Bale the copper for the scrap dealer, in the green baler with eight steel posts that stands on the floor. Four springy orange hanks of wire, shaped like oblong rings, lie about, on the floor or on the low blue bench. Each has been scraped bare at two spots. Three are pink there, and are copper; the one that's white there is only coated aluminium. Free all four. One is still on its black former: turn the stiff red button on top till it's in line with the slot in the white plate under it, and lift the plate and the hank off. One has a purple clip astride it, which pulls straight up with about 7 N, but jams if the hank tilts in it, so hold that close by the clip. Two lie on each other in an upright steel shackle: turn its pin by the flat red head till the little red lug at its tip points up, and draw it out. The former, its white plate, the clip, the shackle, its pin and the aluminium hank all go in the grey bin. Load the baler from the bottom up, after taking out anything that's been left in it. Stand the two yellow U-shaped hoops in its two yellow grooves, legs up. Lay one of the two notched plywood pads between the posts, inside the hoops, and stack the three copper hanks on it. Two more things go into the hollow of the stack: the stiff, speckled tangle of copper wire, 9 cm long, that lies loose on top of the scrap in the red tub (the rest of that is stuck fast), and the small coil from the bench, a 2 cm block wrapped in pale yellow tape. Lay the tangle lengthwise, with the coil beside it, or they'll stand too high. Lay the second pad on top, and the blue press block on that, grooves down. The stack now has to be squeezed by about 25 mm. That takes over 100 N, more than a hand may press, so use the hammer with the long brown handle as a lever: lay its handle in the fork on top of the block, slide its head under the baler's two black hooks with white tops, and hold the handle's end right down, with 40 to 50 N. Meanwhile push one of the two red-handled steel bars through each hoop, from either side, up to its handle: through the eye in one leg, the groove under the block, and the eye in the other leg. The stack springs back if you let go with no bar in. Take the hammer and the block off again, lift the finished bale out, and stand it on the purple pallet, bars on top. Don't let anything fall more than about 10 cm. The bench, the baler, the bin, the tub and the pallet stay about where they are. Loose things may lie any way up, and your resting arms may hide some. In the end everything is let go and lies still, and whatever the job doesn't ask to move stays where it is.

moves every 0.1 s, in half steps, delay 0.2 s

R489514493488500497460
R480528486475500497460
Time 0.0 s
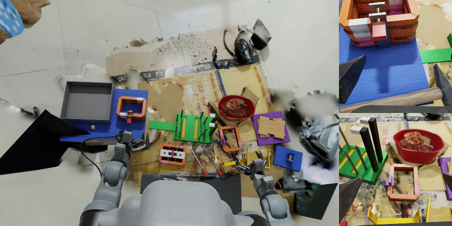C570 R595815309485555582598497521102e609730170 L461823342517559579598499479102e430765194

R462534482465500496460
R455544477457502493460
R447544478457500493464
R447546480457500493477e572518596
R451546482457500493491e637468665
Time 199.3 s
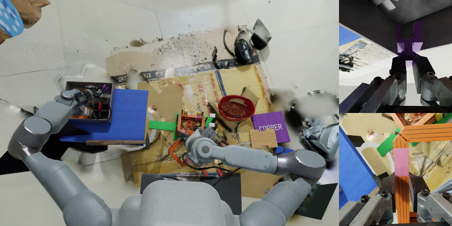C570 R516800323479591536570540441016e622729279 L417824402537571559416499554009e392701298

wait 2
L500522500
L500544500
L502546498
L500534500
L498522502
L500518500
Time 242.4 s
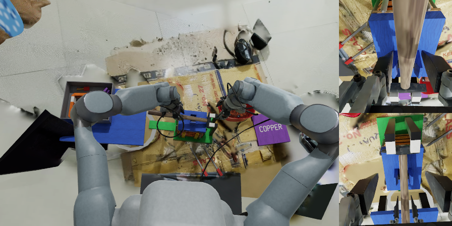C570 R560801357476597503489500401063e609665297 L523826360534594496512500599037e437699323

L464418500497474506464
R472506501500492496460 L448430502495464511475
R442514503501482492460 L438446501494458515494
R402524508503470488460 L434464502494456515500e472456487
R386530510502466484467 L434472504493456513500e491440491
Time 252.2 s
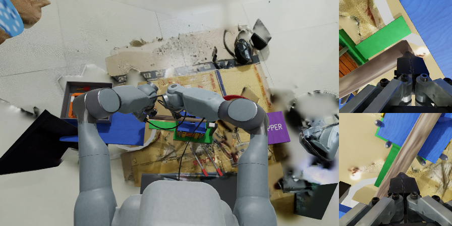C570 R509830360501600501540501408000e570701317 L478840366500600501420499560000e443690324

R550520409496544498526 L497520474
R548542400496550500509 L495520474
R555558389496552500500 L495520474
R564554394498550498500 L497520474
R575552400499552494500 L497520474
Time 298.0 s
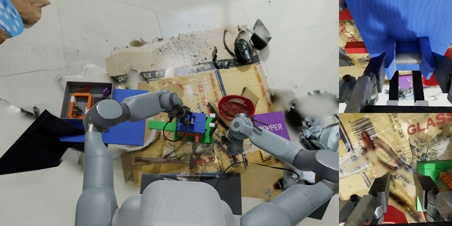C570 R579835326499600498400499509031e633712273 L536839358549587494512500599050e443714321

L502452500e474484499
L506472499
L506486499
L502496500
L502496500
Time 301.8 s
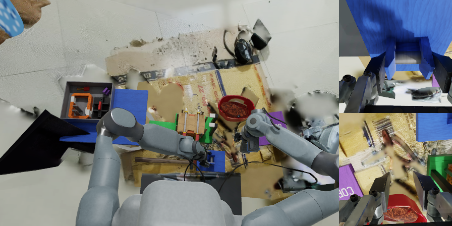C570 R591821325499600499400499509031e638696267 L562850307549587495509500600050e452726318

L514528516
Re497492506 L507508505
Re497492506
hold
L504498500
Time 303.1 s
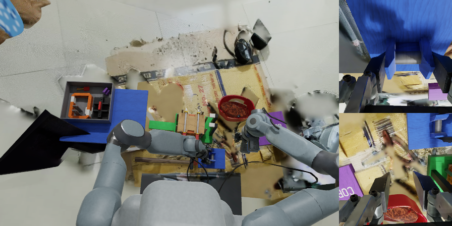C570 R591821325499600498400499509031e638695268 L565865312549587497507500600050e459739311

L498518500
L498508502
hold
hold
hold
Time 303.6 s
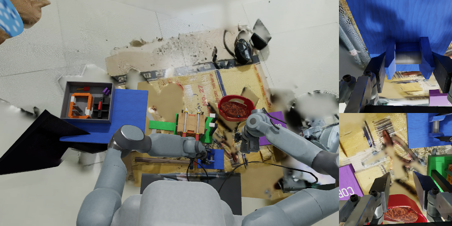C570 R591821325499600498400499509031e638695268 L565870313548588497507500600050e459745307

R483496510498512502540 L502500500500500500515
R468490520496526502540 L502500500500500500515
R454482538496538502540 L500500500500500500513
R445480545497548504539 L496502500500500502505e486516488
R441484549498552504528 L494484501e477512493
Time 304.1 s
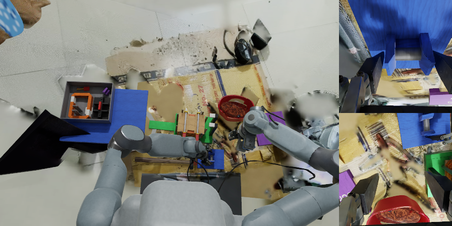C570 R586819327497600496403498523067e636695271 L566869313549587497507500600061e458745307

R443488547497552504515 L496468497
R442498541495552507500 L500444496
R443504545497552504500e476532531 L500428498
R443512543497552504500 L481434472
R437514542495552507500 L463446444e432492500
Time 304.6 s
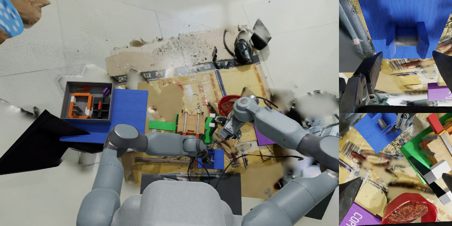C570 R572816336490599495422495563100e630697281 L565863313548588497507500600064e454744307

R440522541495552507500 L445474414e428506488
R441528543497552506500 L446488404
R442536541495552505500 L452502417
R440540541495552505500 L464502438
R440544541495552507500e458566517 L482502470
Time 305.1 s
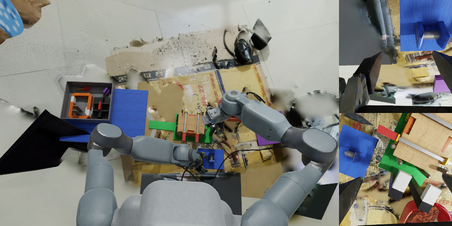C570 R555822347483598498466496594100e621708290 L555852299548588498506499600064e439742307

R444548539495550507500e459568511 L490504487e501490508
R457540529497538504500 L494504499e507486511
R470528522498526502500 L494504501
R487514512498514502500 L494504497
R496506502 L496504497
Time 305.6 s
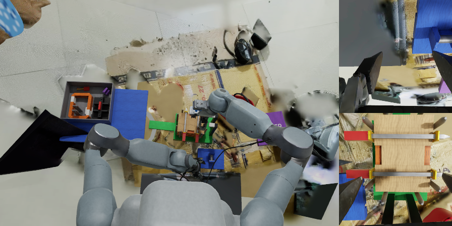C570 R541832356478598502506499600100e611721295 L552852294549587497507500600064e436742307

L496504497
L496504498
L496504498
L496504498
L496504498
L494504499
L496504498
L496502500
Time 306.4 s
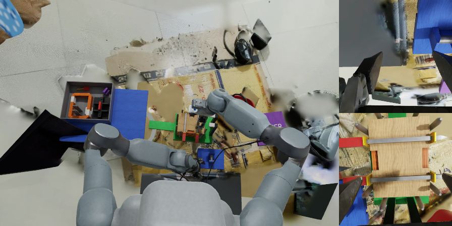C570 R540833357478597502510500600100e610723295 L552852293548587497507500600064e436741307

hold
hold
L496502500
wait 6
R496520500
R490540499
R486554498
R486560498
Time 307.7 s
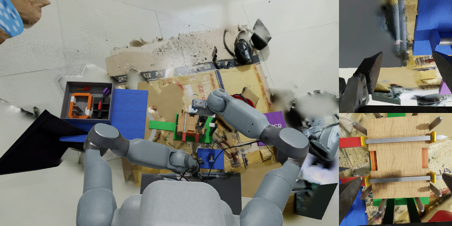C570 R540834357477597502510500599100e610724295 L551852293548588497507500600064e436741307

R492556499
R494548499
R498532502
R498520500
R498514502
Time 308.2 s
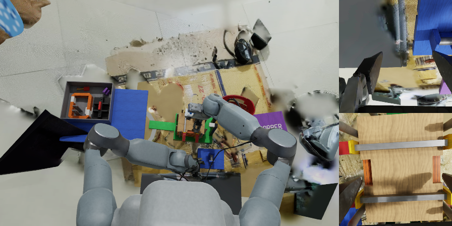C570 R536847357477597502510500599101e603731296 L551852293548588497507500600064e436741307

R496514500
R498510498500500498460e493494509
R500506498500500498460e497492506
R502500504502498500460
R500500500500498500460
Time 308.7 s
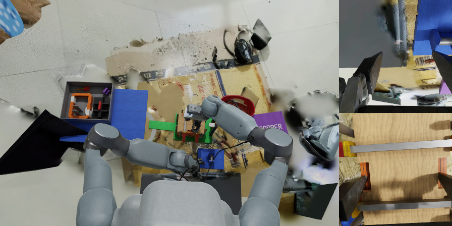C570 R536851356477597502511501599091e601732297 L551852293548588497507500600064e436741307

R500500500500498500460
R500500498500500498460
R500486500
R500474500
R500454500
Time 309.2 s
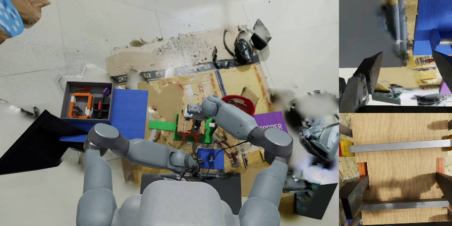C570 R536851357477597502511500599084e601732297 L551852293548588497507500600064e436741307

R498442500
R498430502
R498424502
R496420502
R494422503e523448505
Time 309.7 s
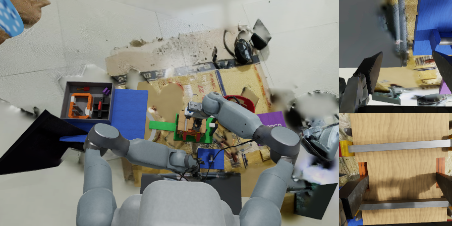C570 R536840356479598502511500599084e605726297 L551852293548588497507500600064e436741307

R494420503e521446508
R492420503
R492422503
R491422505
R489432507
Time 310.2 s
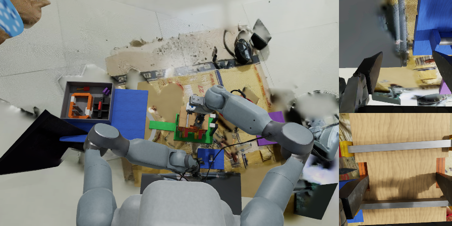C570 R537825356479598502511501599084e610716298 L551852293548588497507500600064e436741307

R487442512
R493464511
R497482508
R497490508
R493488509
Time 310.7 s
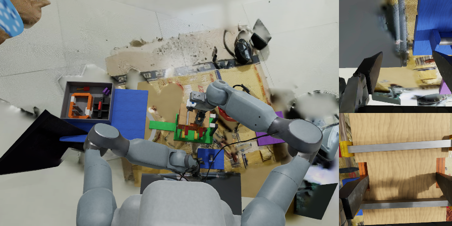C570 R536813356479598501511501599084e612708298 L551852293548588497507500600064e436741307

R493486509
R493486509
R493486509
R493486509
R493486509
R495490509
R495492505
R497494504
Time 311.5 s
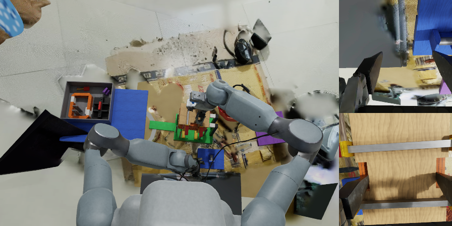C570 R536812356479598502511501599084e613707298 L551852293548588497507500600064e436741307

R498496502
hold
hold
R491468495
R485436490500504502490
R502408480502512500490
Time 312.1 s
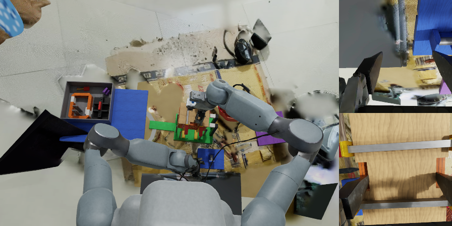C570 R536812357478598502511500599084e613707298 L551852293548588497507500600064e436741307

R525404473503522496490e497320488
R586440478503528494490e529380456
R630478492503530496490
R651500496500536496490
R636496494498534498490e556480429
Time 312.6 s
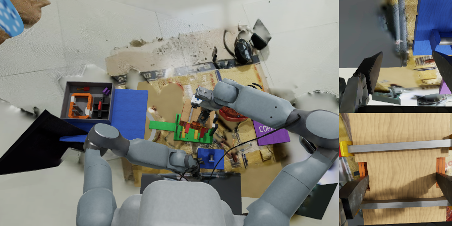C570 R543792351478597507529500596084e616674295 L551852293548588497507500600064e436741307

R629488497500532500490
R637490502502534500490
R639496499500536500490
R639498499500536500490e533490440
R639506499500534498490e528496446
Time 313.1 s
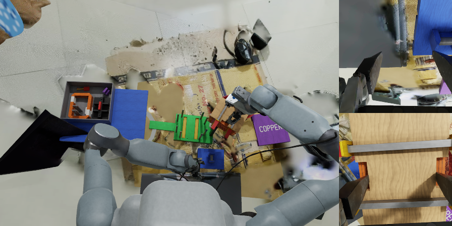C570 R575791349481598512555500584084e631672277 L551852293548588497507500600064e436741307

R641514501502532498490
R639524499502532498490
R639530497500532498490
R633542500500532500490e505512491
R631554502500532500490e501514508
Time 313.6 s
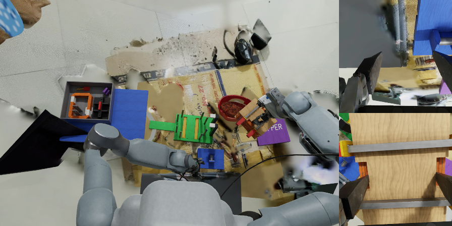C570 R609794348486598517577500564084e638674262 L551852293548588497507500600064e436741307

R624576507500532496490
R613592515500532496490
R589606522498530498490
R578612529500528498490
R574612529500528496490
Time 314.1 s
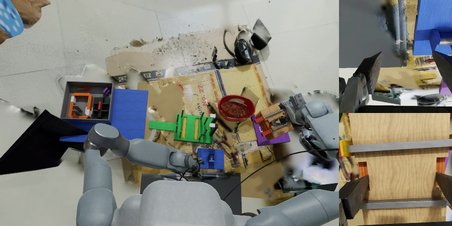C570 R639813350491598520593501537084e637683267 L551852293548588497507500600064e436741307

R576612525500528496490
R565586518499520494490
R554558514499514494490
R535526510502510498490
R521506506
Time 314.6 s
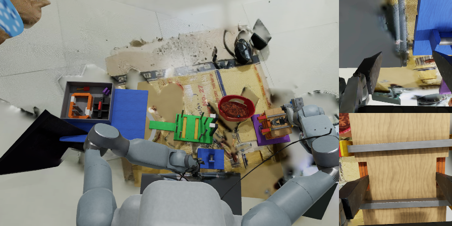C570 R652839355495598520599501517084e629702282 L551852293548588497507500600064e436741307

R514496502
R512496503
R512496501
R512498501
R512498501
R510498501
R510498501
R510498501
R510498501
R510496501
R510498501
R506498501
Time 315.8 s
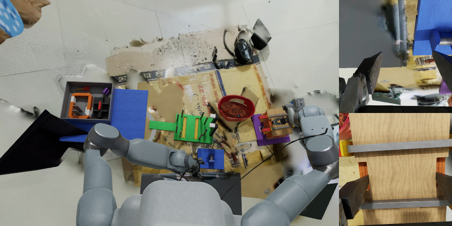C570 R654841356496598521599501514084e627706284 L551852293548588497507500600064e436741307

R504498502
hold
hold
R504514498
R505526495
R503526494
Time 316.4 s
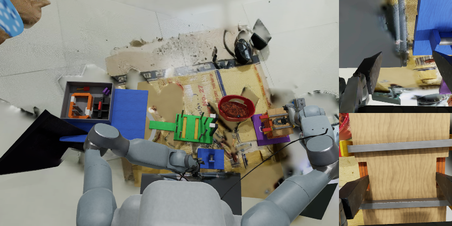C570 R655841356497598521599500514084e627706283 L551852293548588497507500600064e436741307

R503522496
R504516500
R504514500
R504514498
R502514500
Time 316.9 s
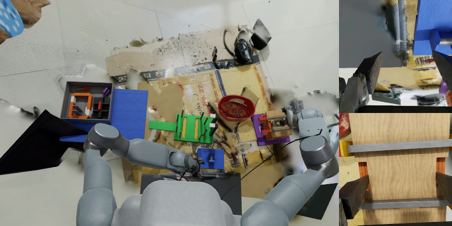C570 R655847356497598521599500514084e625712285 L551852293548588497507500600064e436741307

R502514500
R502512500
R504506500
R504502500
hold
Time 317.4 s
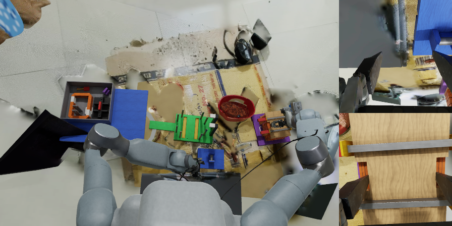C570 R655850355497598521599500514084e623715285 L551852293548588497507500600064e436741307

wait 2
R502502500
R502504500
R502504498500498498515
R502502498500498498515
R501502494498500500513
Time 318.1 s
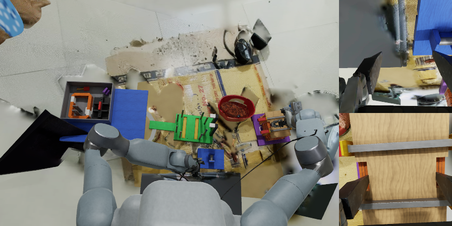C570 R655850356497597522599500514084e623716285 L551852293548588497507500600064e436741307

R496508486
R494478487
R490448487
R493434491
R484442486
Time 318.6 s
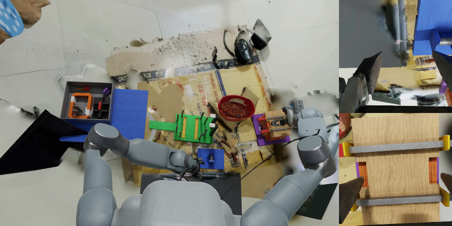C570 R657845357498597523599499513098e625712285 L551852293548588497507500600064e436741307

R484460484
R486474486
R488494485
R490506485
R492512483
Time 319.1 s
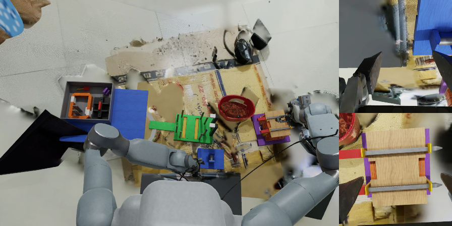C570 R657832358497597523599500513098e631699280 L551852293548588497507500600064e436741307

R494510485
R496510484
R496510484
R496510484
R496510484
R495508489
R495506493
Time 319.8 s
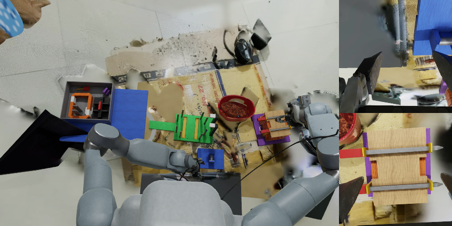C570 R656832357497597523599500514098e631699280 L551852293548588497507500600064e436741307

R498504496
hold
hold
hold
hold
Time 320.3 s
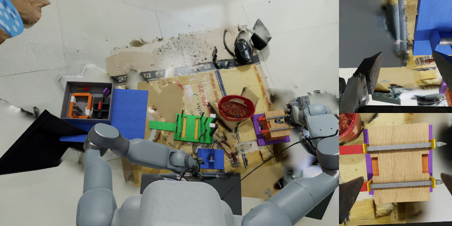C570 R656833356497598522599500514098e631699280 L551852293548588497507500600064e436741307

hold
hold
hold
hold
hold
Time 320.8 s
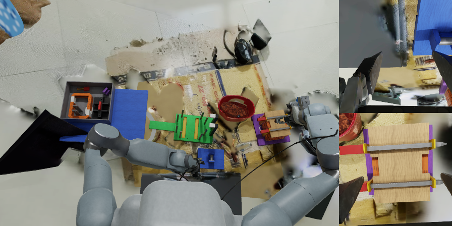C570 R656833356497598522599500514098e631699280 L551852293548588497507500600064e436741307

hold
hold
hold
hold
hold
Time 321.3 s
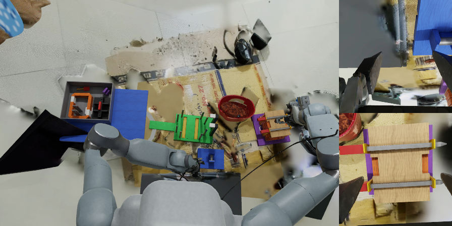C570 R656833356497598521599500514098e631699280 L551852293548588497507500600064e436741307

done
